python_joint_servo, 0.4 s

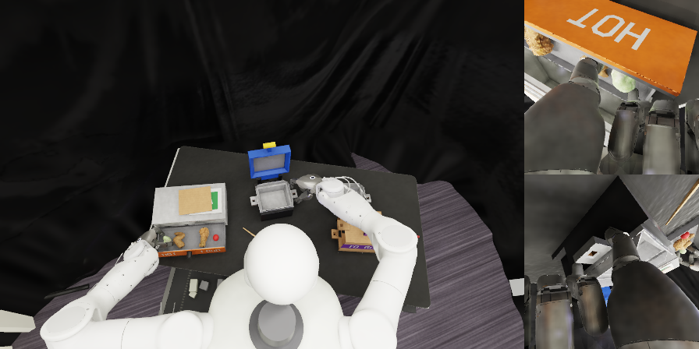R joints 80 -33 -15 63 -82 2 7, 556 -102 79, -6 36 -93, -98 -21 -1, 54, tips -47 -66 205, -45 -133 203, -23 -72 106, -6 -78 95, 15 -80 89. L joints 100 -94 -46 103 -64 -13 -27, 346 446 38, 15 -36 -92, 58 78 -21, 54, tips -50 67 200, -49 135 201, -18 76 104, 0 81 93, 21 83 87. Camera 10 32 1243, 48 1 -88, 2 -100 0
right.servo_j([1.389, -0.571, -0.265, 1.107, -1.435, 0.027, 0.129])
right.gripper.move(0.054)
right.move_thumb(-0.047, -0.066, 0.205)
right.move_index(-0.045, -0.133, 0.203)
right.move_middle(-0.023, -0.072, 0.106)
right.move_ring(-0.006, -0.078, 0.095)
right.move_little(0.015, -0.080, 0.089)
left.servo_j([1.741, -1.635, -0.805, 1.803, -1.122, -0.222, -0.468])
left.gripper.move(0.054)
left.move_thumb(-0.050, 0.067, 0.200)
left.move_index(-0.049, 0.135, 0.201)
left.move_middle(-0.018, 0.076, 0.104)
left.move_ring(0.000, 0.081, 0.093)
left.move_little(0.021, 0.083, 0.087)

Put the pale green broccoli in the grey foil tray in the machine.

right.gripper.move(0.057)
left.servo_j([1.736, -1.629, -0.812, 1.798, -1.118, -0.239, -0.455])
left.gripper.move(0.038)
left.move_thumb(-0.047, 0.074, 0.200)
left.move_index(-0.046, 0.129, 0.201)
